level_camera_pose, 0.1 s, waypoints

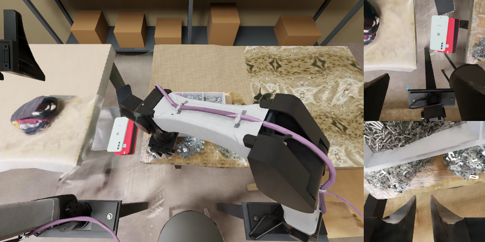R -62 536 136, 3 100 3, 96 -2 -28, 19. L -340 254 232, 2 88 47, 100 0 -3, 87. Camera 571, -1 90 43, 100 1 0
R484634284503600503596498472019 L415563308502588547600500497087

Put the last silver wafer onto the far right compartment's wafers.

R484636284503600503596498472020
